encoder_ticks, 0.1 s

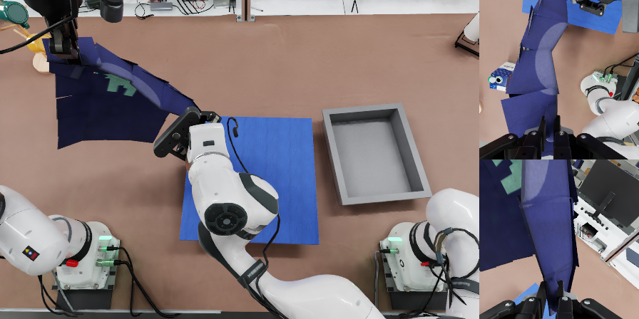R joints -31 -75 86 -110 44 145 4, 270 140 370, 82 28 -50, 53 -71 47, 17. L joints -37 -15 -9 -81 8 53 38, 258 311 619, -5 27 -96, -98 -19 0, 12. Camera -101 11 1037, 37 2 -93, 1 -100 -2
1698,1199,3026,796,2546,3699,2094,17,1627,1879,1941,1122,2143,2648,2485,12

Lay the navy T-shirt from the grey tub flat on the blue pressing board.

1697,1197,3027,793,2545,3707,2094,0,1627,1879,1941,1122,2143,2648,2485,0
